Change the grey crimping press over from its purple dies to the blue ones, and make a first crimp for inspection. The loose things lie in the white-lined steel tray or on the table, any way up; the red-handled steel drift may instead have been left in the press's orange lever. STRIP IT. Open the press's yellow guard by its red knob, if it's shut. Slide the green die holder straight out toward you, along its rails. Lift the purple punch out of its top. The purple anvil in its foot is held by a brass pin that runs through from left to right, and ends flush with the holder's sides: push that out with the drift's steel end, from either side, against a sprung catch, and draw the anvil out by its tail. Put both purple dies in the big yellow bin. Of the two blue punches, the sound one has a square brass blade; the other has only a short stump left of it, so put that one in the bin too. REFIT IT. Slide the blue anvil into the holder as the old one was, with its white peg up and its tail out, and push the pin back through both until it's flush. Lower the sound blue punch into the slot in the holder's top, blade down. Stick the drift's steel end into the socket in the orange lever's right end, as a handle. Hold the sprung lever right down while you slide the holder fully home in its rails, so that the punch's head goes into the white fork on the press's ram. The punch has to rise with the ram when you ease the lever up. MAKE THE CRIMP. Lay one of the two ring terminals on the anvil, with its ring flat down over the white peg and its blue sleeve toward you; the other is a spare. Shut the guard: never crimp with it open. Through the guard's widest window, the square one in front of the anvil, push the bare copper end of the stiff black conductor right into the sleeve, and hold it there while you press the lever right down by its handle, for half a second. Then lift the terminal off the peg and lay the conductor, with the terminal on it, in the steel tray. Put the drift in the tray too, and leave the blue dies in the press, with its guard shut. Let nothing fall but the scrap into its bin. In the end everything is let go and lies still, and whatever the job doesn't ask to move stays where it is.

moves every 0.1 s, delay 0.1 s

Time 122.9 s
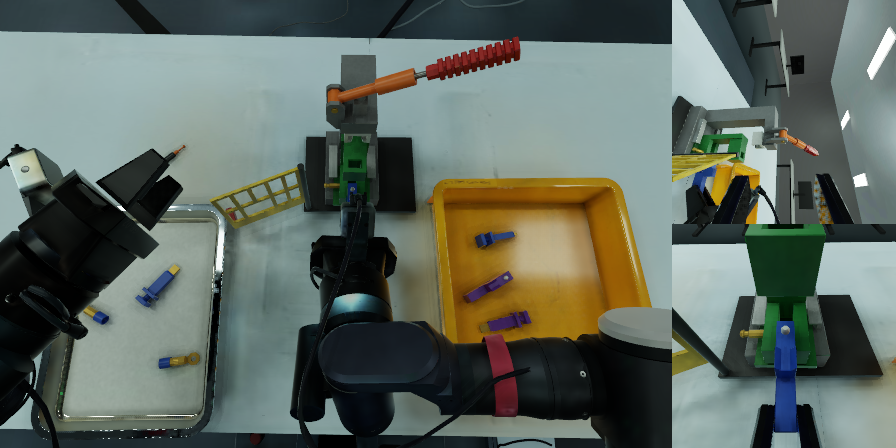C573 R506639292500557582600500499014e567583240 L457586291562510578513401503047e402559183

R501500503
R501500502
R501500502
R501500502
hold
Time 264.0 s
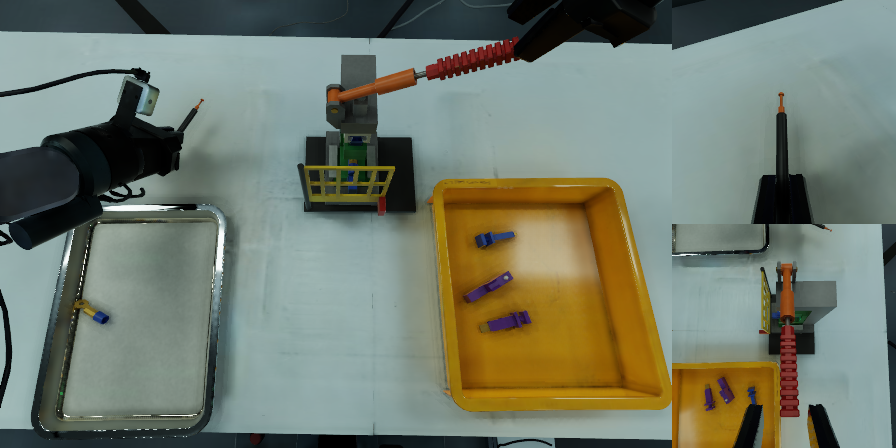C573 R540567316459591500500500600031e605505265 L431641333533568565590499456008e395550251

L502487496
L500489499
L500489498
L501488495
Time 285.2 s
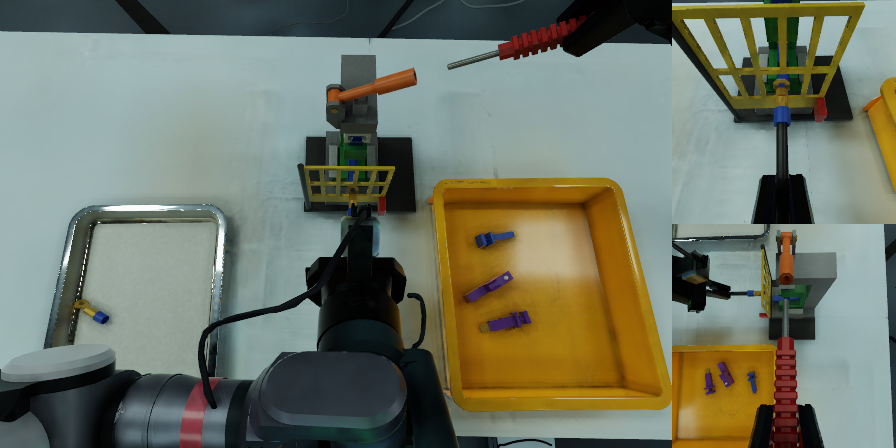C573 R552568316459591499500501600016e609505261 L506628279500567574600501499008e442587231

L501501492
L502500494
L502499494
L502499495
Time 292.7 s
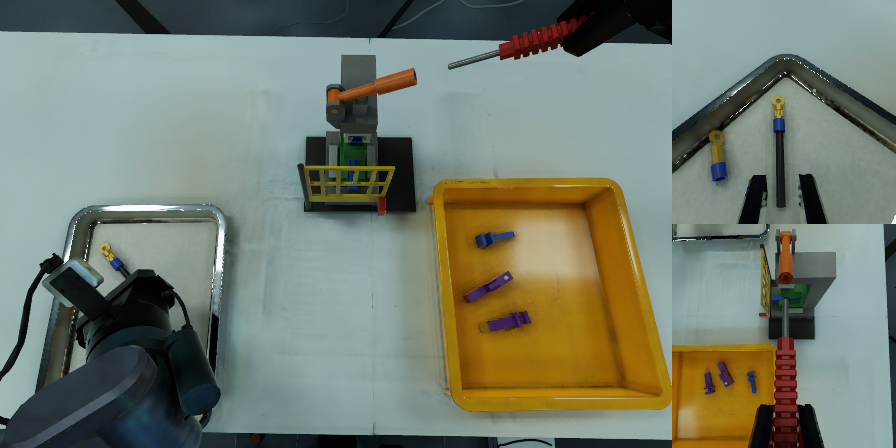C573 R552568316459591499500501600016e608504261 L423636267449568552571500570022e406572199

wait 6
R498504498500499499490e499501501
R492514493500496496490e497506505
R483527486499491493490e493513511
R473538479499487492490e489521516
R466543474500485492490e488527517
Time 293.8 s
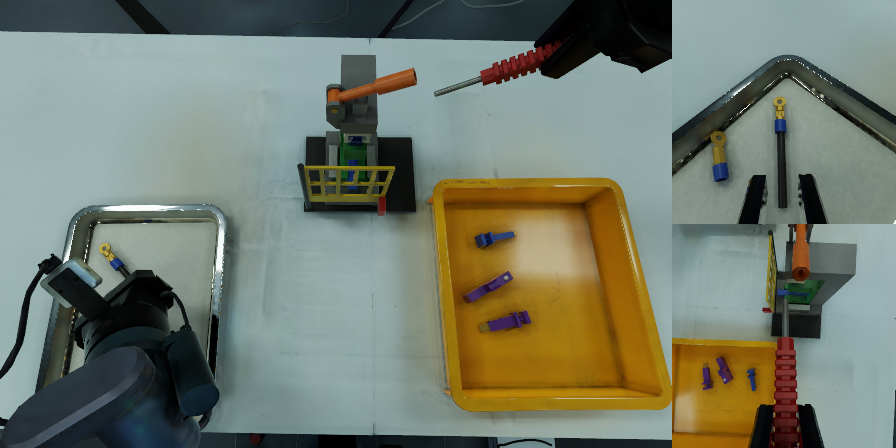C573 R548575313466594496492501600016e606507264 L422636267449568552571500570022e405572198

R460543470503484494490e486533517
R454539468505483497490e486537514
R450533468506484501490e485539512
R448524470507486505490e485539508
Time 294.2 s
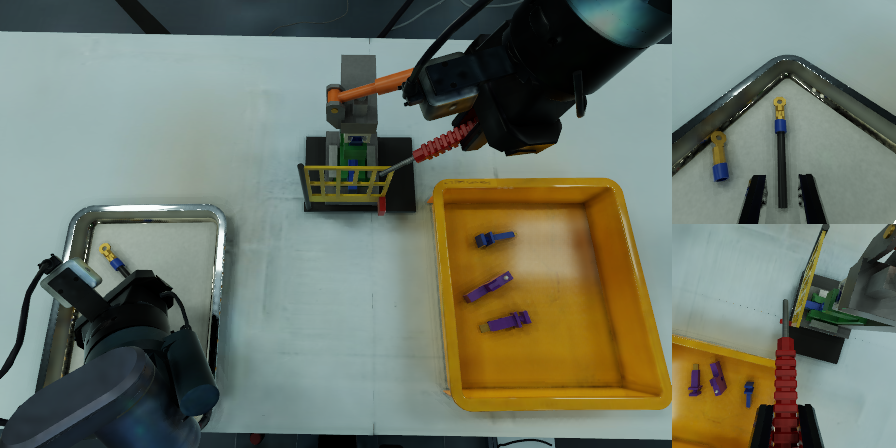C573 R532592302474597496471496596016e601520269 L422636267449568552571500570022e405572198

R450515473507489507490e487537504
R455508477507492508490e488533502
R465503481505495508490e491525500
R478500488503497505490e495516499
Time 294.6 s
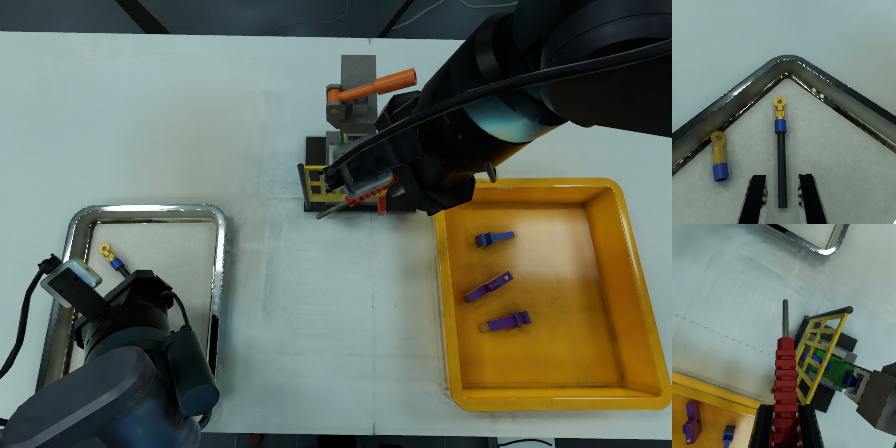C573 R514597293466594502459484590016e596533272 L422636267449568552571500570022e405572198

R491499495e497507500
R497500498
hold
hold
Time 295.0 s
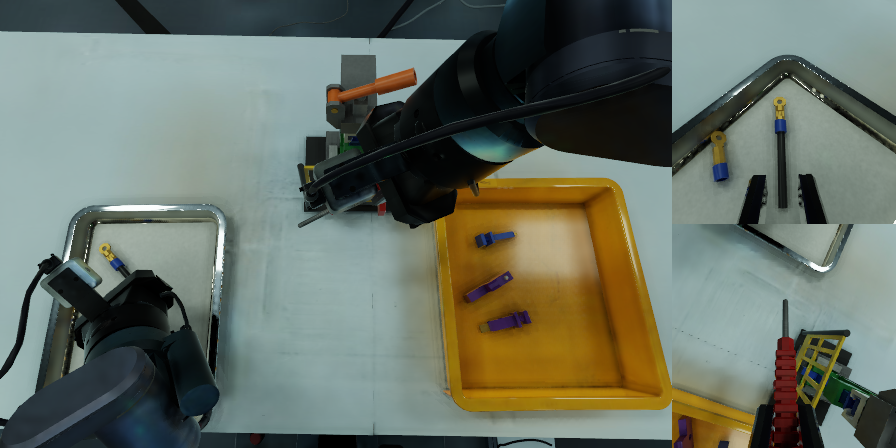C573 R510597291463593503458481589016e595536271 L422636267449568552571500570022e405572198

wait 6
L503501501500499497500e499500501
L510504504502498489500e496498501
L522505509504496478500e493495502
L532504511505494470500e490492503
L542498513505492463500e488490504
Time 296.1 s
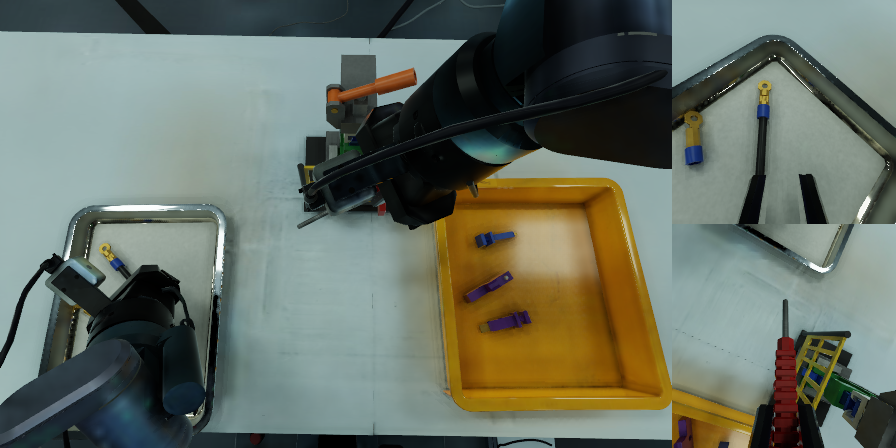C573 R510597291463593503458481589016e595537271 L429638269462576553566482573022e403570199

L551490512504490458500e486489505
L556480512502489456500e486488505
L557472509500489456500e486487505
L553466507499490459500e487487505
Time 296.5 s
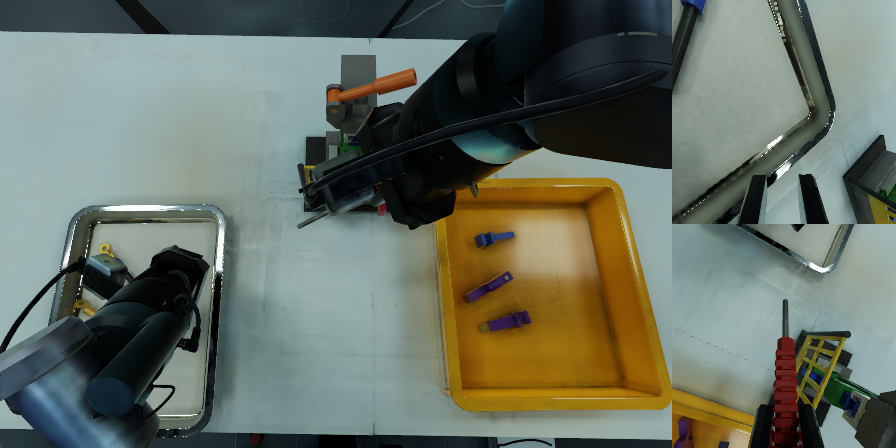C573 R510597291463593503458481589016e595537271 L451633273505584554530447579022e398566201

L545465503497492465500e489489504
L534469501497494473500e492491503
L520480501498496484500e495495501
L508492500499499494500e498498500
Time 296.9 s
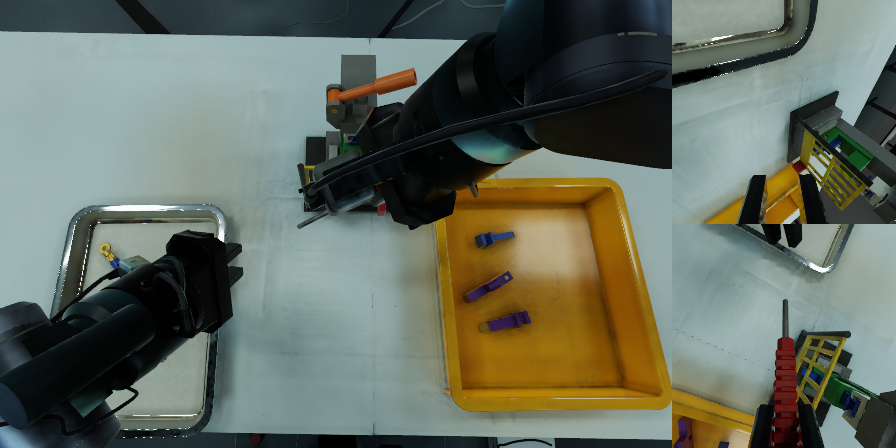C573 R510597291463593503458481589016e595537271 L467620275536577553496444583022e394562203

L502498500
hold
hold
hold
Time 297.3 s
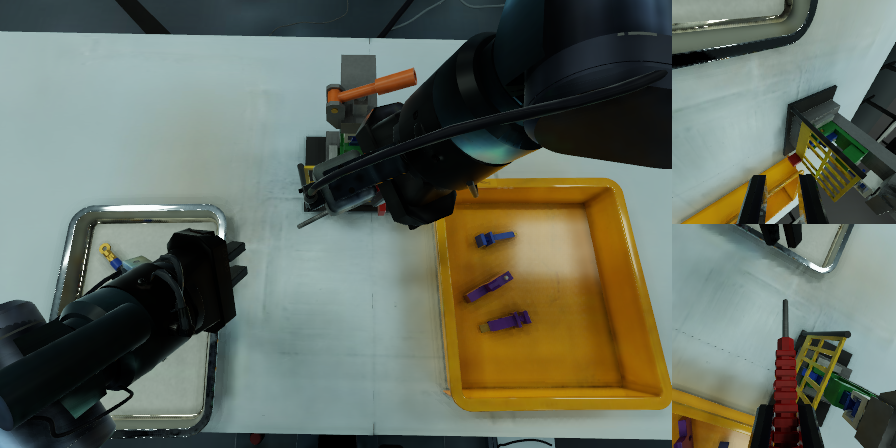C573 R510597291463593503458481589016e595537271 L469619275538576553494445583022e394562203

L510495504499498494500e501503505
L534482513496495479500e504509517
L560464523492493464500e507516532
L570450526488493458500e510518542
L563447522488496462500e511514541
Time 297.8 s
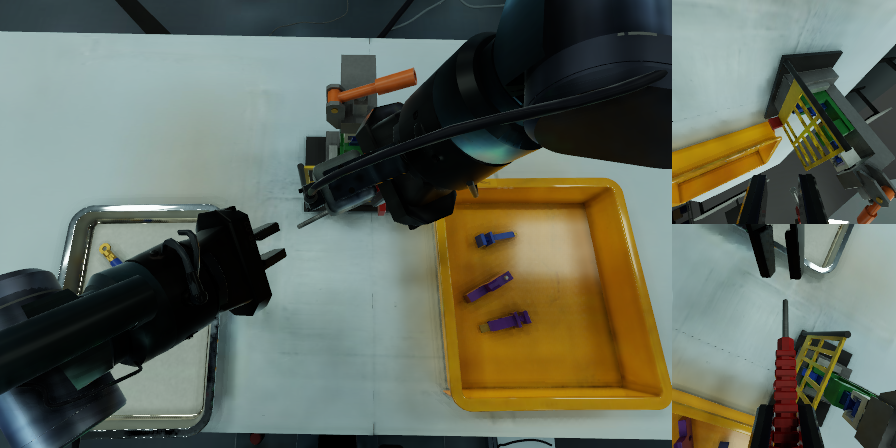C573 R510597291463593503458481589016e595537271 L485609280559563550469460586022e395565210

L541461514491499475500e508509529
L517483506496500490500e504504513
L504496502
hold
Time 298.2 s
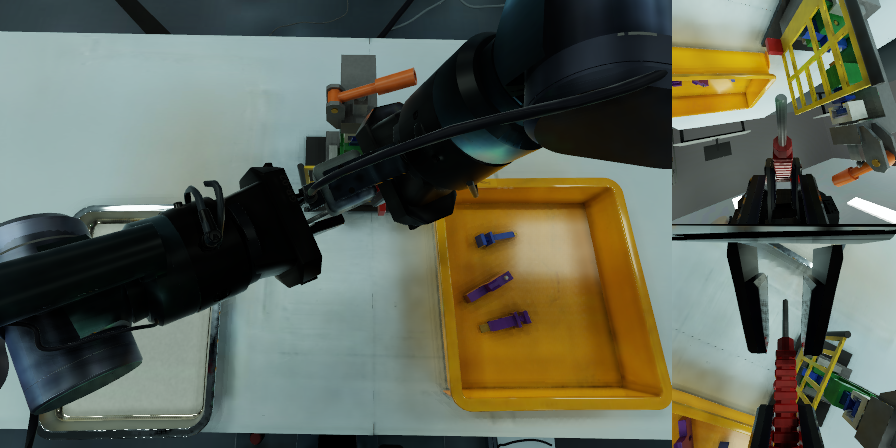C573 R510597291463593503458481589016e595537271 L499596285575548546458481589022e398568220

hold
hold
L501500501500500499509
L501500501500500500509
L500501500500500500505
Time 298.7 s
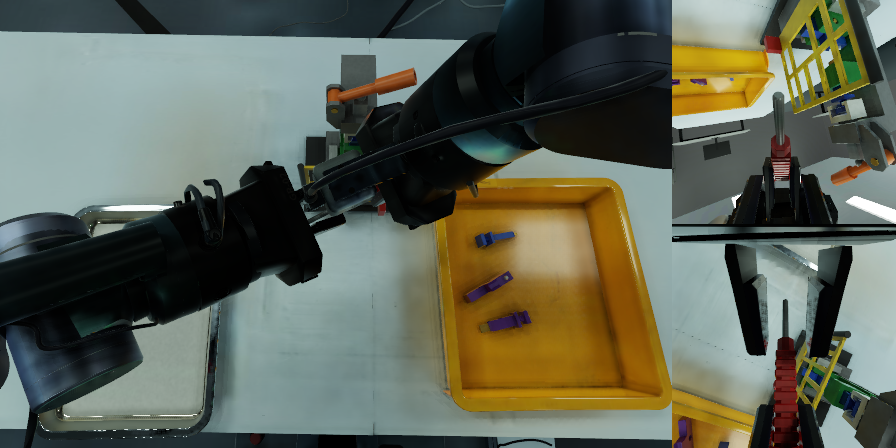C573 R510597291463593503458481589016e595537271 L499596285575548546458481588028e398568221

hold
hold
hold
hold
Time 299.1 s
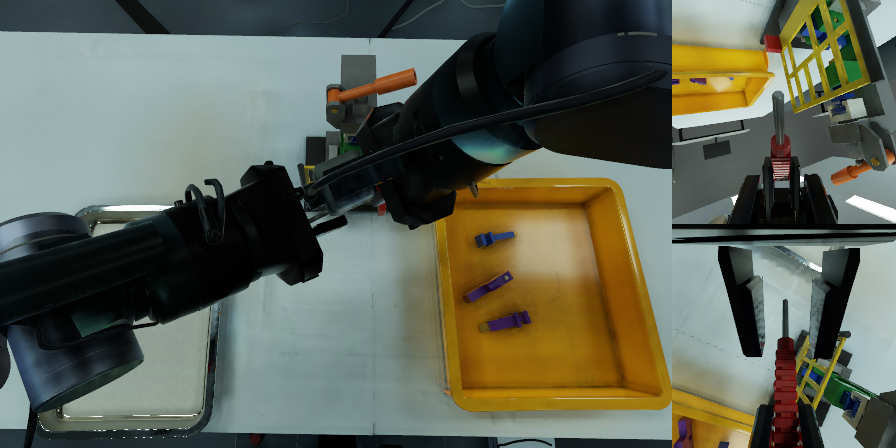C573 R510597291463593503458481589016e595537271 L499596285575547546458481588030e398569221

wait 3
L503502501
L505504503
L506503504
L505502504
L505502503
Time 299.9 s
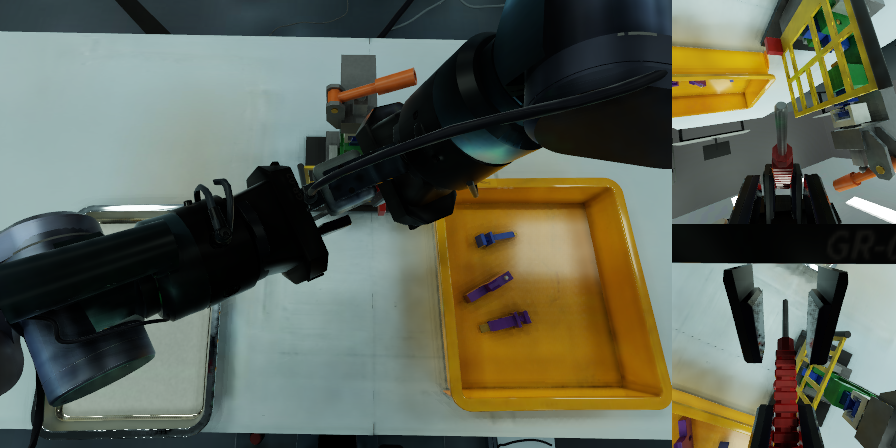C573 R510597291463593503458481589016e595537271 L500598286575548546458481589030e400570221

L505502503
L505501503
L504501503
L504501503
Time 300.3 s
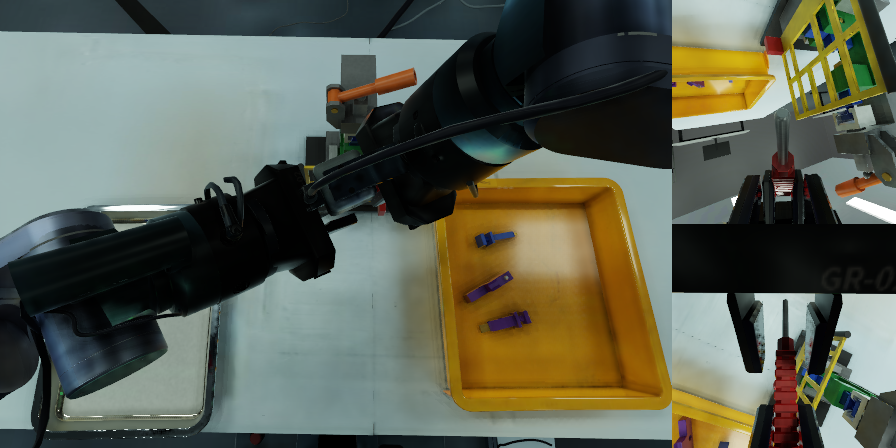C573 R510597291463593503458481589016e595537271 L502599287575548546458481589030e401571222

L503501503
L503501503
L503501502
L503500502
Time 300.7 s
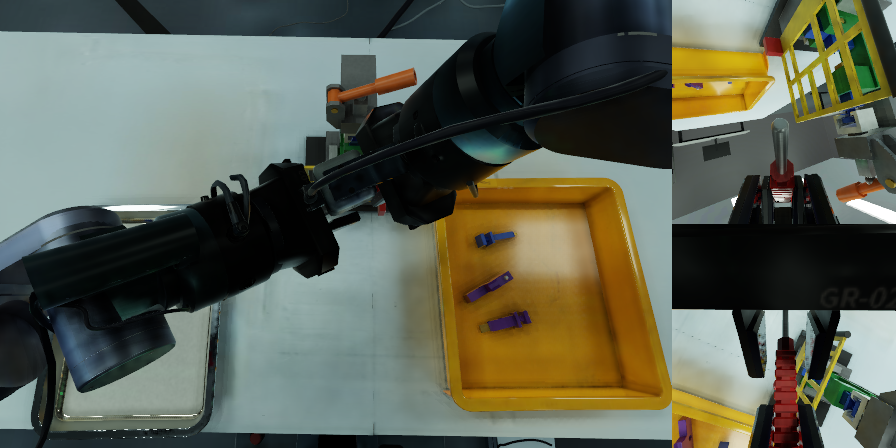C573 R510597291463593503458481589016e595537271 L503600288575548546458481589030e402572223

L503500502
L503500502
L503500502
L502500502
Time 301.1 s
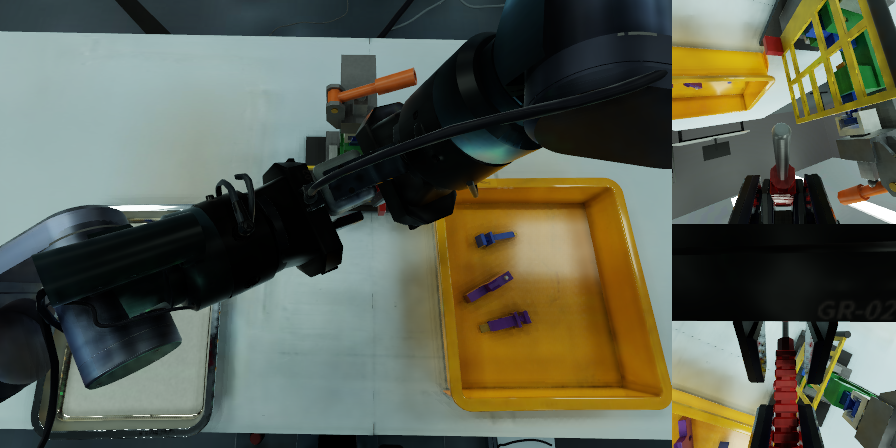C573 R510597291463593503458481589016e595537271 L504600288575548546458481589030e403573223

L502500502
L503500502
L503500502
L503500502
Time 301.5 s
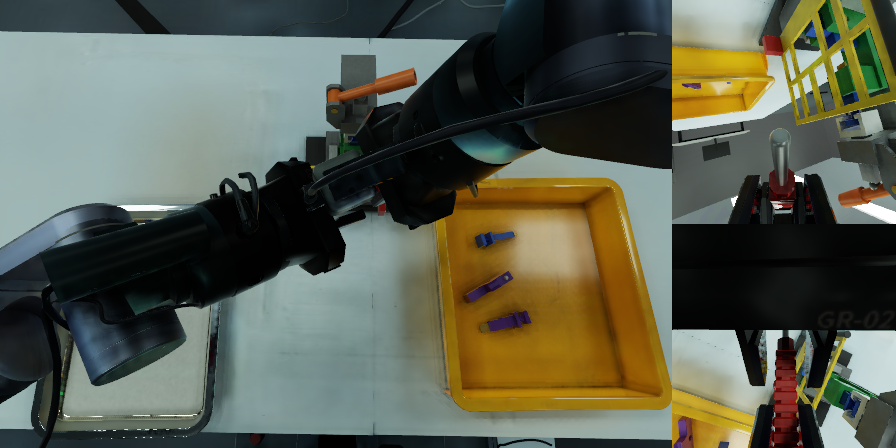C573 R510597291463593503458481589016e595537271 L504600288575548546458481589030e404573224

L503500502
L503500502
L502500501
L501499501501500500469
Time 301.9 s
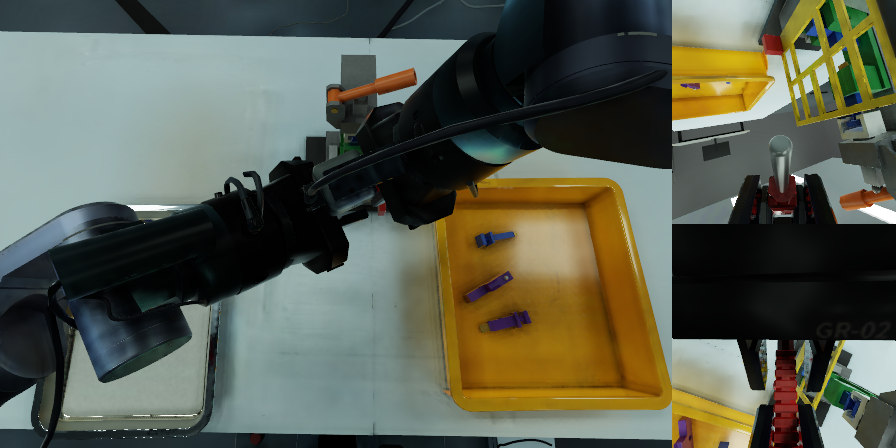C573 R510597291463593503458481589016e595537271 L505601289575548546458481589030e405574224

L500499501501500500469
L500499501500500500482
L501499500500500500485
L501499500500500500485
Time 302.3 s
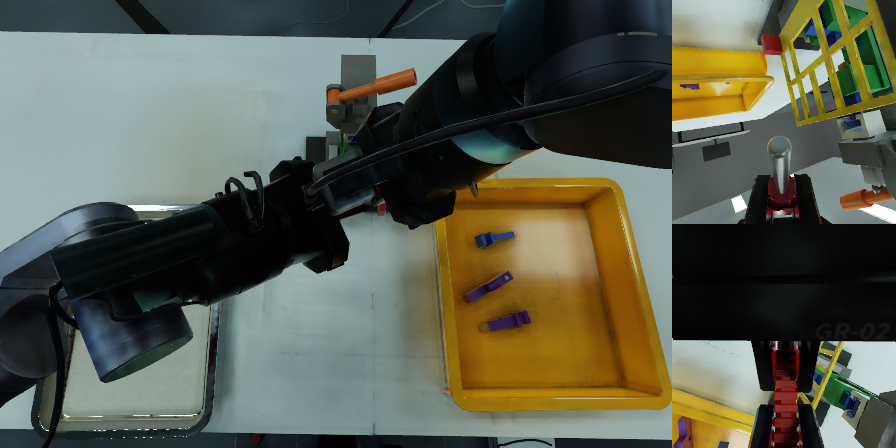C573 R510597291463593503458481589016e595537271 L505601289575548546458480588016e405574224

L500499501500500500485
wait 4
R499500500500500501517
R499500500500500501517
R500500500500500500514
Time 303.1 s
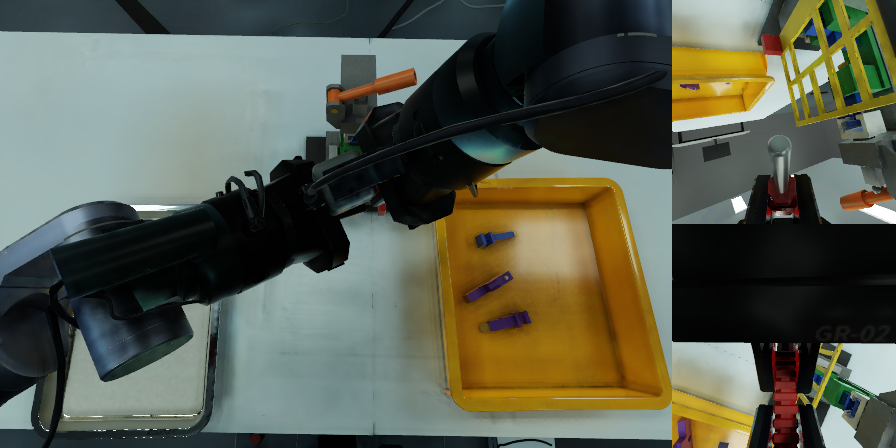C573 R510597291463593503458480589023e595537271 L505601289575548546458481588016e405574224

hold
hold
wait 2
R502494500
R504489500
